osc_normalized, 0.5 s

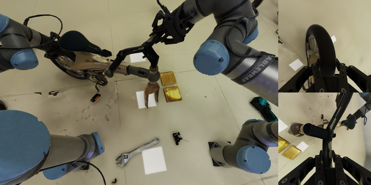R 524 -2 430, 26 54 -80, 45 67 59, 36. L 608 530 265, 45 -9 -89, 82 -37 45, 57. Camera 104 81 814, 37 -2 -93, -2 -100 1

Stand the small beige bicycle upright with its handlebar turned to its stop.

[-0.134, 0.088, 0.033, -0.007, -0.071, 0.100, 1.00, -0.072, 0.024, 0.005, -0.022, -0.067, -0.013, 0.62]
